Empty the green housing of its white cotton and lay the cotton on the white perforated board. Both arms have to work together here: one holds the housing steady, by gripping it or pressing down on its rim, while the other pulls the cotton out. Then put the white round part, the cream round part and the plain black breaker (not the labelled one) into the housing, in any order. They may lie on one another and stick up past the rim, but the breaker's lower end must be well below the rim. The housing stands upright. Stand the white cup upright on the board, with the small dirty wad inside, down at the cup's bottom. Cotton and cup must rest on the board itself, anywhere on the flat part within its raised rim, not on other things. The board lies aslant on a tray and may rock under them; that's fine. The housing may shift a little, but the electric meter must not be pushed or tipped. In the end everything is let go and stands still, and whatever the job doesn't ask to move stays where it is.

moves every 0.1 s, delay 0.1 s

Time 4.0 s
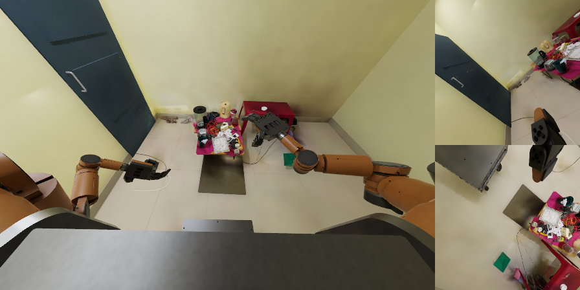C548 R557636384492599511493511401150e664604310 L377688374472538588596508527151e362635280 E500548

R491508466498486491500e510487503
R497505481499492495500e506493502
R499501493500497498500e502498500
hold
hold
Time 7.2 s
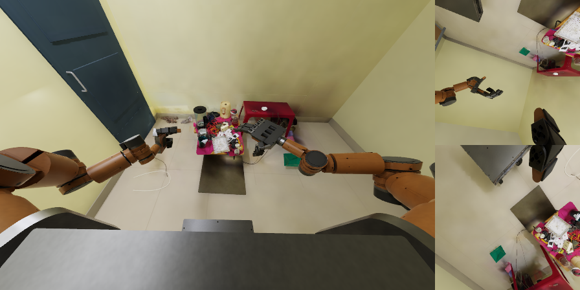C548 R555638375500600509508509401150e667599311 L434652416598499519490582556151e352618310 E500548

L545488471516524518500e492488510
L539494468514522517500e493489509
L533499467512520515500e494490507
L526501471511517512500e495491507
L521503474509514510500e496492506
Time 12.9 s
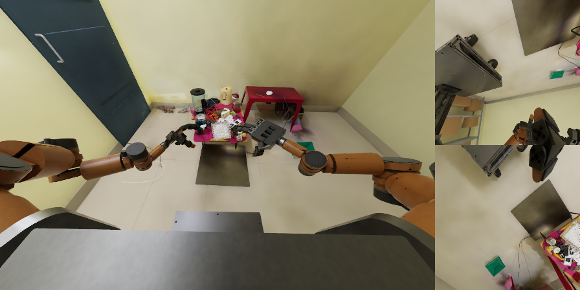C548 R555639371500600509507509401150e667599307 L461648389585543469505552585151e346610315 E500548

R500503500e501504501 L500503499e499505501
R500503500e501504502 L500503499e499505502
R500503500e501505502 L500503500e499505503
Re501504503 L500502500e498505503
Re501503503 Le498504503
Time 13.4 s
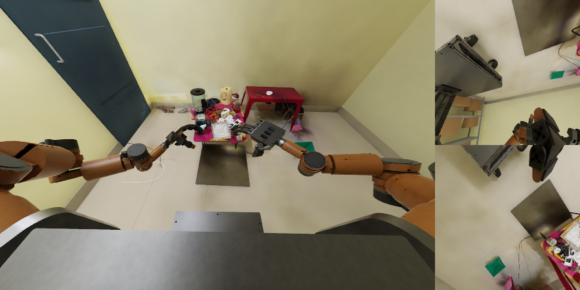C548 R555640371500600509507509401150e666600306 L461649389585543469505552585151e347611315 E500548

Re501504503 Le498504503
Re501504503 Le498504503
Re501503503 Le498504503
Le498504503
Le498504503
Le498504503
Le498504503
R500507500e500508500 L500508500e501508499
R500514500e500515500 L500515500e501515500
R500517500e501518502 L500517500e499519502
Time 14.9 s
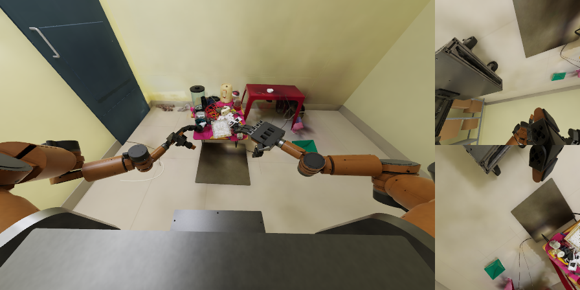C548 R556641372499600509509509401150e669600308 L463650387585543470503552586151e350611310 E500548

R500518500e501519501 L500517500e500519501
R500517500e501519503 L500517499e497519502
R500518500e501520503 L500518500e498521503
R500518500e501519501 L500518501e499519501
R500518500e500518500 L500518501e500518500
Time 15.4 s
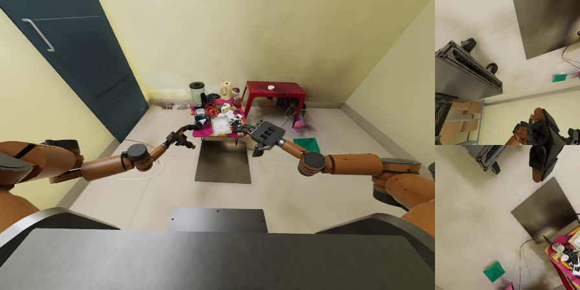C548 R552640374499600509509509401150e665600311 L459649389585543471503552586151e346610312 E500548

R500516499e501518502 L500517500e498519502
R500518500e501520502 L499518500e498520502
R500518500e500519501 L500518500e499519501
R500517500e501519503 L500517500e498519502
R500518500e501520502 L500518500e498521502
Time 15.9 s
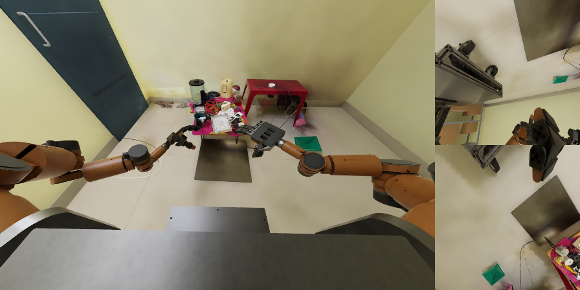C548 R554642372500600509509509401150e666601308 L461652388585543470504552586151e348612312 E500548

R500518500e501519501 L500518500e499519501
R500518500e500518500 L500517500e500518501
R500517500e501519502 L500517500e498519502
R500518500e501520502 L500518500e498521502
R500518500e501519501 L500518500e499519501
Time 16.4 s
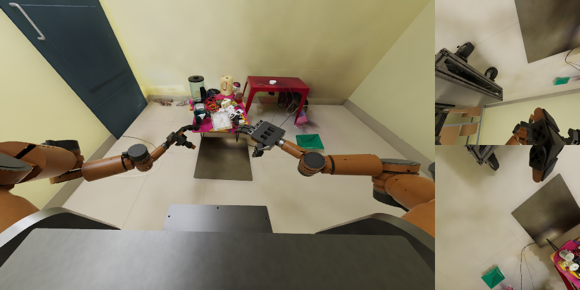C548 R556640371500600509509509401150e668600307 L463650387585543470504552585151e349611311 E500548

R500518500e500518500 L499518501e500518501
R500517500e501518502 L500517500e498519502
R500518500e501520502 L500518500e498520502
R500518500e501519501 L500518500e499519501
R500517500e501519503 L500517500e497519502
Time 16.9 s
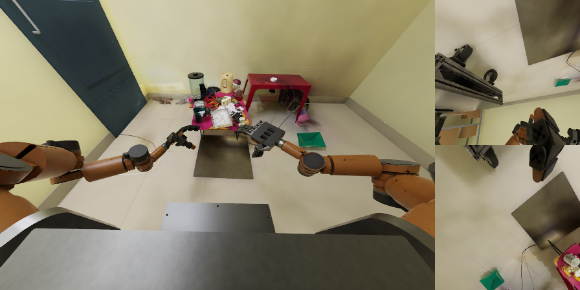C547 R553637375500600509508509401150e665597310 L460647390585543470504552586151e347608315 E500548

R500518500e501520503 L500518500e497521502
R500518500e501519501 L500517500e499519501
R500518500e500518500 L499517500e500518501
R500516499e501518502 L500517500e498519502
R500518500e501520502 L500519500e499520502
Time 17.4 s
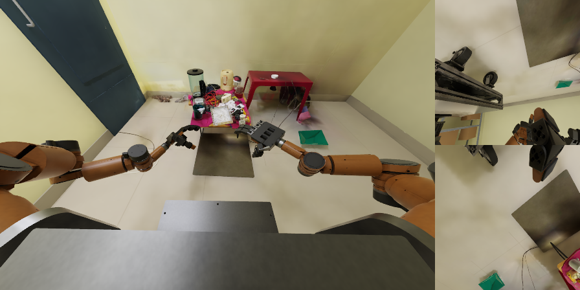C548 R548640372500600509508509401150e660599307 L454649388585543470504552585151e341610312 E500549

R500512500e500513501 L500512500e499513501
R500505500e501507503 L500505500e498507502
R500504500e500505501 L499504501e500505501
R500503500e500503500 L500503500e500503500
R500503500e500504500 L500503500e500504500
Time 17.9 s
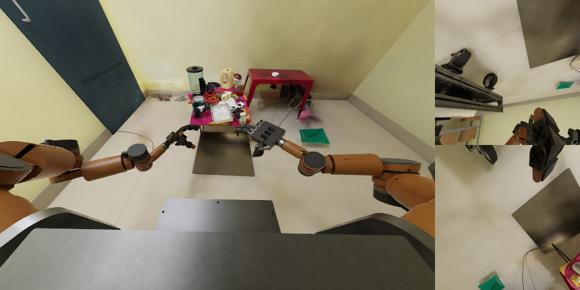C548 R554641372500600509509509401150e667601309 L461650388585543470504552586151e348611312 E500549

R500503500e501504501 L500503500e499504501
R500503500e500504502 L500503500e499504502
R500503500e501504502 L500503500e498505502
R500503500e501505502 L500503500e498505502
R500503500e501506502 L500503500e498506502
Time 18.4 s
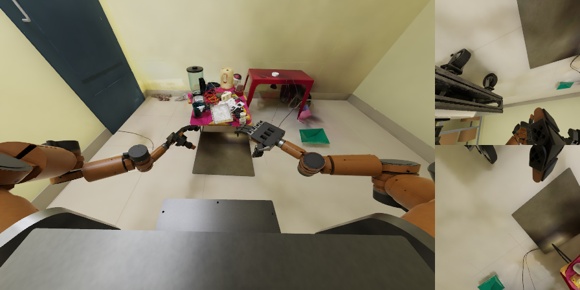C548 R554642373500600509509509401150e667602308 L461652388585543470504552586151e348612312 E500549

R500503499e501506503 L500503500e497506503
R500503499e501506504 L500503500e497506504
R500504501e500505501 L500504500e499506501
R500503500e500503500 L500502500e500503500
R500502500e500503501 L500502500e500503501
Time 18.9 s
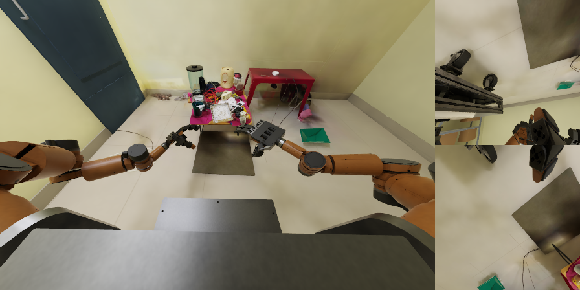C548 R553639374500600509509509401150e666599310 L460649389585543470503552586151e346610313 E500549

Re500502501 Le499502501
Re500502502 Le499502501
Re500502502 Le499502501
Re500502502 Le499502501
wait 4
B505500501
B510501502
B515501503
B519501503
B521501504
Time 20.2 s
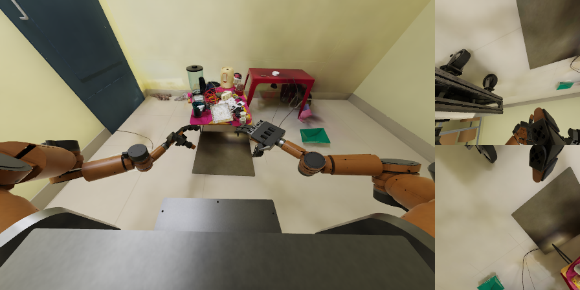C548 R553640375499600509509509401150e666599311 L460649390585543470503552586151e346610314 E500549

B521502504
B521502504
B521502504
B521503504
B521503504
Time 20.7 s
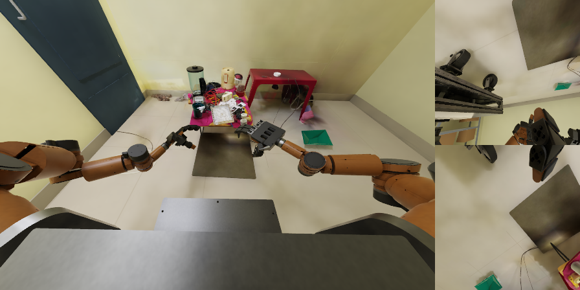C548 R553639374500600509508509401150e666599310 L460649390585543470504552586151e346610315 E500549

B521503504
B522503504
B522503504
B522503504
B522503504
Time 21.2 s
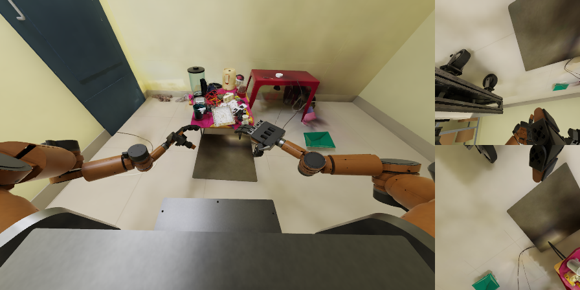C549 R554641373499600509509509401150e667600309 L460650388585543471503552586151e348611312 E500549

B521503504
B521503504
B521503504
B521503504
B521503504
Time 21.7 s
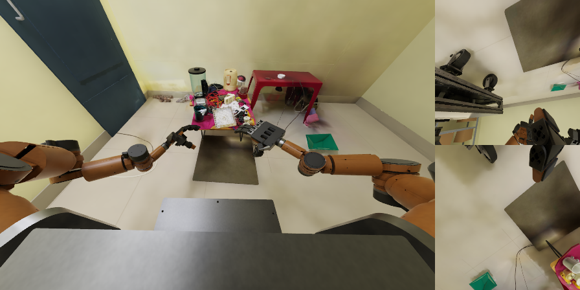C548 R554640374500600509508509401150e666599308 L461649390585543470504552586151e347610315 E500549

B521503504
B521503504
B522503505
B522503504
B522503504
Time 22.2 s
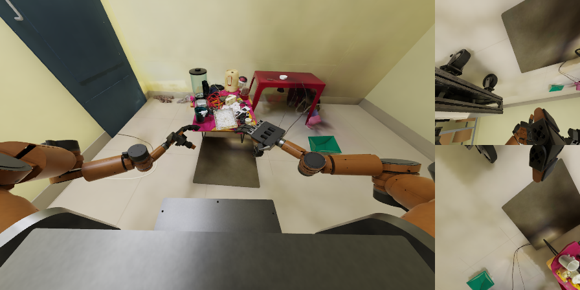C548 R552641370499600509509509401150e664601306 L458651385585543471503552586151e345612309 E500549

B522503505
B521503504
B521502504
B521502504
B521502504
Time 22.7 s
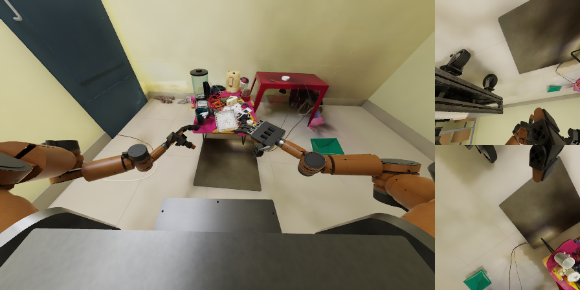C548 R551639374499600509509509401150e664599310 L458649390585543470503552586151e344610314 E500549

B521503504
B522503505
B522503504
B522503504
B521503504
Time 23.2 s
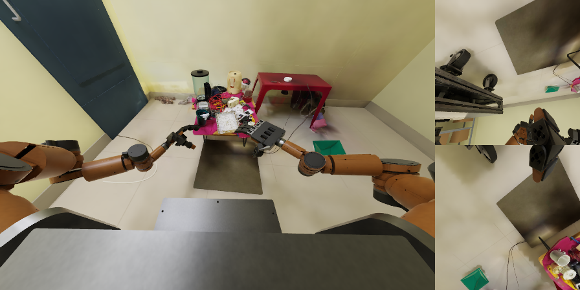C548 R556642374499600509509509401150e668602311 L462651389585543471503552586151e349612313 E500549

B521503504
B521503505
B521503505
B522503504
B522503504
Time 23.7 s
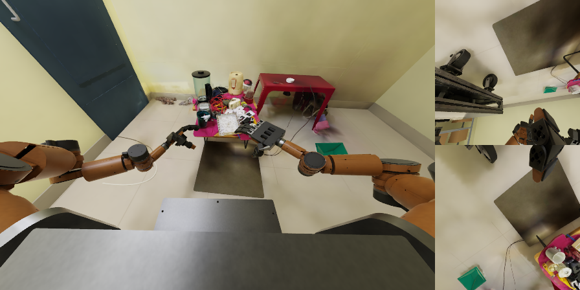C548 R553641374499600509509509401150e666601311 L459651389585543471503552586151e346612313 E500549

B522503504
B522503504
B521503504
B521503504
B521503505
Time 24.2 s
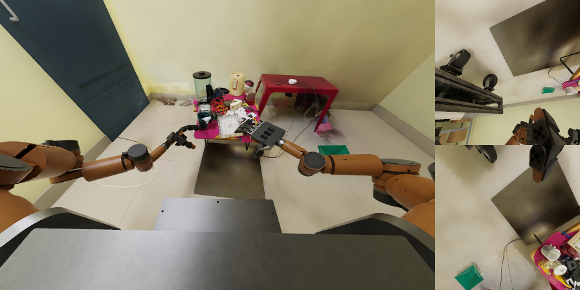C548 R555637373499600509509509401150e668597309 L462646388585543471503552586151e349607311 E500549

B521503505
B521503505
B522503504
B522503504
B522502504
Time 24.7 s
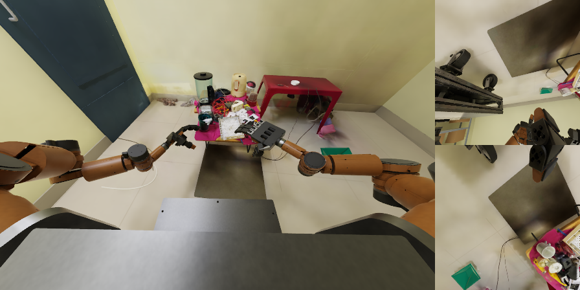C548 R554640374499600509509509401150e667599310 L461649390585543470503552586151e348610314 E500549

B522502504
B521502504
B521503504
B521503504
B521503504
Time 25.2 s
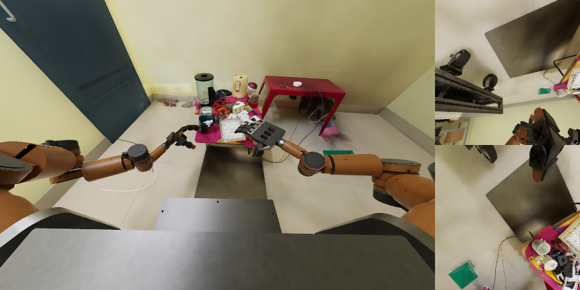C549 R554644371500600509509509401150e666603307 L460653387585543470504552586151e347614311 E500549

B522503504
B522503504
B522503504
B522503505
B521503505
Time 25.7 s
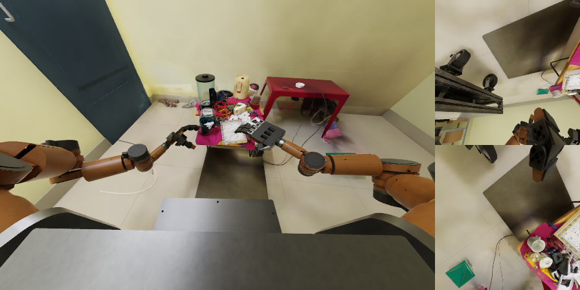C548 R554643373499600509509509401150e667603309 L461652388585543471503552586151e348613312 E500549

B521503504
B521503504
B521503504
B522503504
B522503504
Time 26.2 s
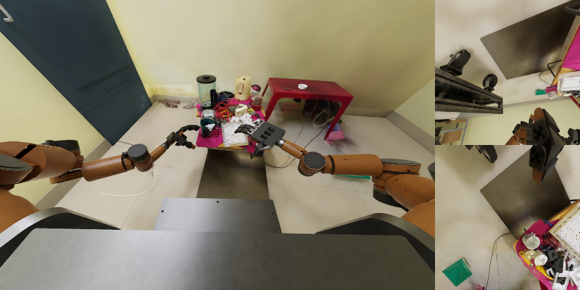C548 R553641374499600509509509401150e666600310 L460650390585543470503552586151e347611314 E500549

B522502504
B522502504
B521502504
B521503504
B521503504
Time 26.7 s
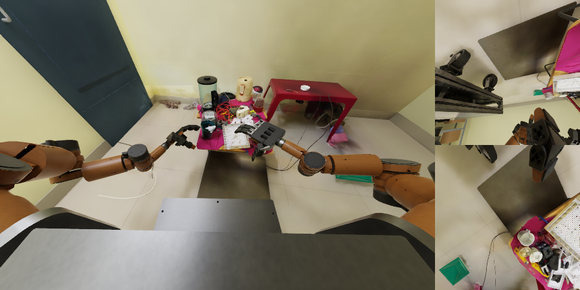C548 R552640373499600509509509401150e664600309 L458649389585543470504552586151e345610313 E500549

B521503505
B522503505
B522503504
B522503504
B522503504
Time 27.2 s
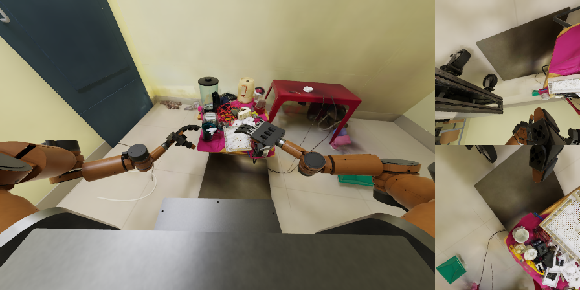C548 R553641373500600509508509401150e665600308 L460650389585543469504552585151e346611314 E500549

B521503504
B521503504
B521503504
B521502504
B522502504
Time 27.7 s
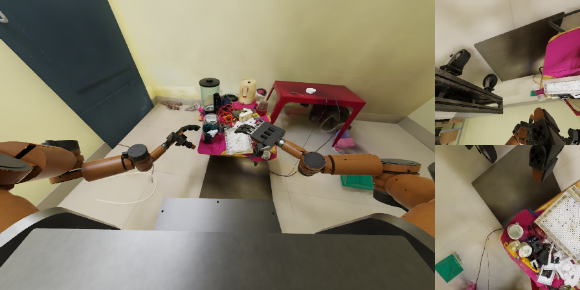C548 R553642374499600509509509401150e666602311 L460651389585543471503552586151e347612313 E500549

B522502504
B522503504
B522503505
B521503504
B521503504
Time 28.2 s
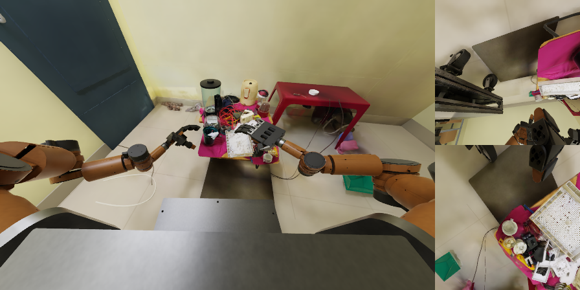C548 R554641375499600509509509401150e666601310 L460651390585543470504552586151e347611314 E500549

B521503504
B521503504
B522503504
B522503505
B522503505
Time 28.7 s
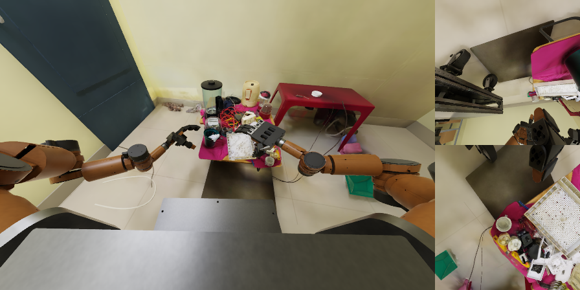C549 R552645371500600509508509401150e664605307 L458655387585543470504552586151e345615312 E500549

B522502504
B522502504
B522502504
B521503504
B521503504
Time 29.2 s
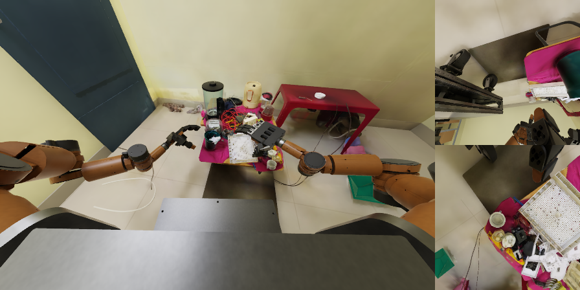C548 R556639374499600509509509401150e668598310 L462648389585543471503552586151e349609313 E500549

B521503504
B521503504
B522503505
B522503504
B522502504
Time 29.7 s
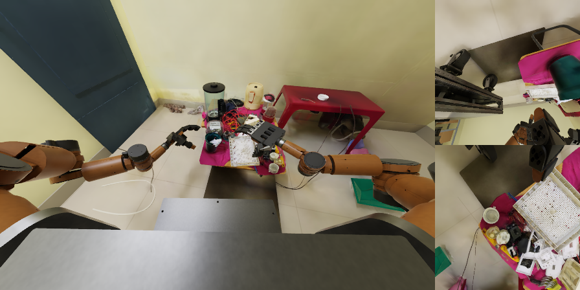C548 R555642374499600509510509401150e669601311 L462651389585543471502552586151e349612311 E500549

B522502504
B522502505
B522503504
B521503504
B521503504
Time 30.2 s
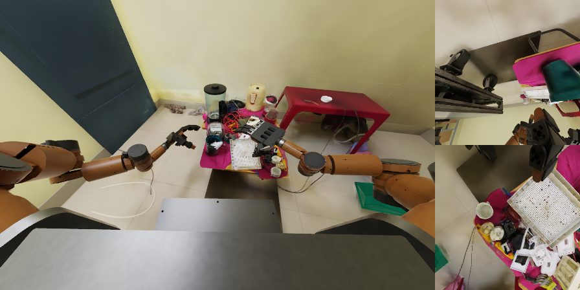C548 R556644373499600509510509401150e669604310 L462653388585543471503552586151e349614311 E500548

B521503504
B521503504
B522503504
B522503505
B522502504
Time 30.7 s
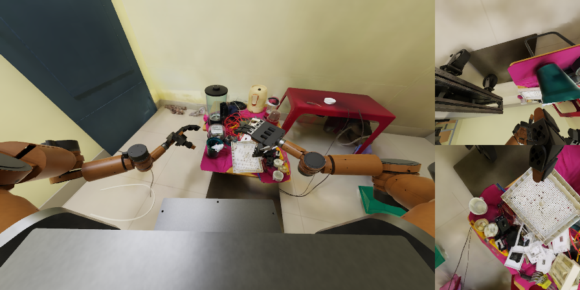C547 R553640375500600509508509401150e665599311 L459649391585543470504552586151e346610315 E500548

B522502504
B522502505
B522503504
B521503504
B516503504
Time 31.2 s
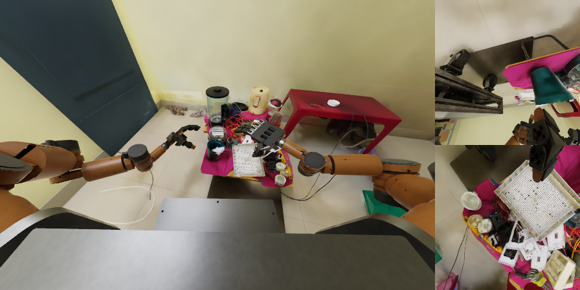C548 R550637376500600509508509401150e662597311 L456646392585543470504552586151e342607317 E500548

B511502503
B507502502
hold
hold
hold
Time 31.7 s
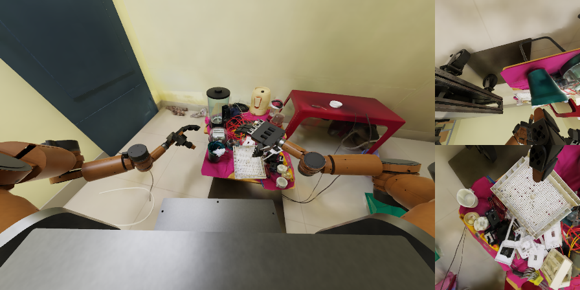C548 R553641374499600509510509401150e668601310 L460651389585543471503552586151e348612311 E500548

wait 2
R505502495500499500500 L502505498500499500495
R510504490500497500500 L505509496500499500495
R520508482501495500485 L511518492500498500489
R529510475502493500485 L516526488500497500489
R538513469502492500485 L518528486500497500488
R543515465503491500485 L517527487500497500489
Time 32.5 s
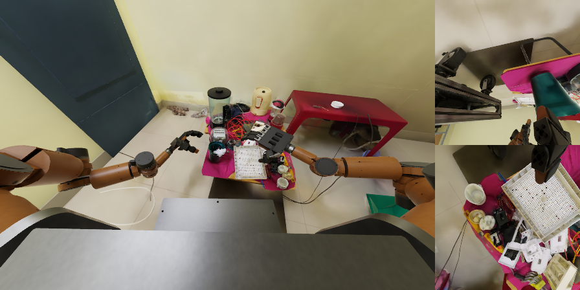C548 R563644365495599510522511403121e678592307 L464660387587544476498551586125e354618307 E500548

R545517463503490499485 L513519489
R545516464503490498486 L508513493500499500500
R544516464503490498486 L504507497
R543516463502490499485 L502502499
R538514467502491500489
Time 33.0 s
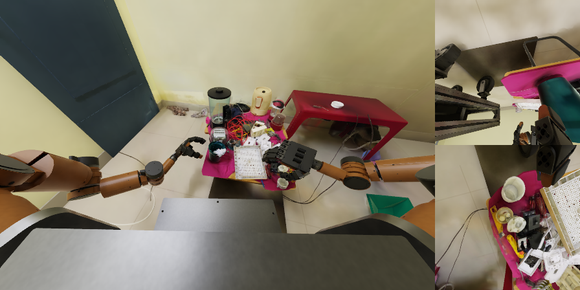C548 R586651344493599514540515410090e692574299 L468666384587544478496551586124e362623301 E500548

R533513471502493500489
R523509480501495499500
R515506488500497499500
R507503495
R502502499
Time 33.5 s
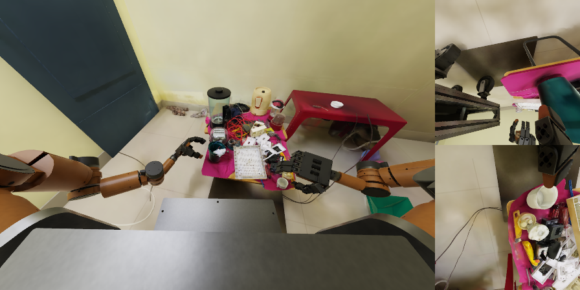C548 R597655335492599515548517414080e694568296 L468666384587544478496551586124e362623301 E500548

hold
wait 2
R495498503500501500500 L505502498
R491496507499503500500 L510504496
R481490514497508499500 L520508494
R472486521497512499500 L527510491499501500500
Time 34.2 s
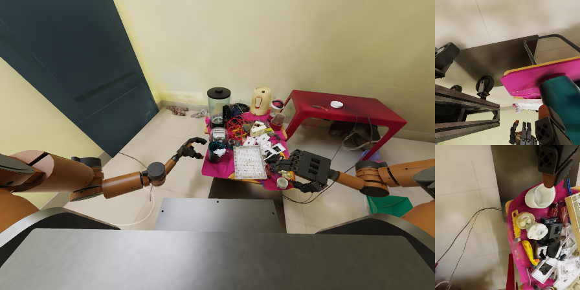C548 R594653337493599514544515412080e694570296 L471667382587544478496551586124e366624301 E500548

R465484523496513500500 L528507491
R462484525495513500500 L526505494
R460488525496512500500 L525503495
R458492525496510501500 L524501495
R457495525495509502500 L523500496
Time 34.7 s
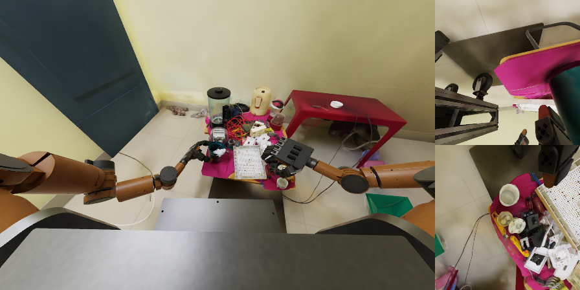C548 R576647352500600509521509403080e687584299 L485670379587544477497552586124e380625299 E500548

R457497526497508501500e461554507 L523499496
R456498524497508502507e454548510 L520499497
R456498525496508502507 L517500497
R459498524496507501505 L509500498500501500476
R462498523497507501500 L503500499500501500476
